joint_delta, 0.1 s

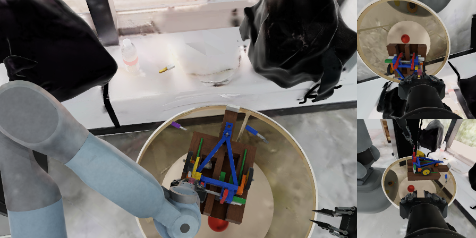R joints -130 -12 82 92 48 11 -63, 414 -273 213, 5 71 -70, 100 1 9, 25. L joints -68 -66 95 -135 6 28 62, 369 76 237, 49 5 -87, -14 99 -2, 17. Camera 129 17 1232, 37 15 -92, 39 -92 0

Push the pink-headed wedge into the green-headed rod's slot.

R500500500500500500500501 L509485510497512519499483
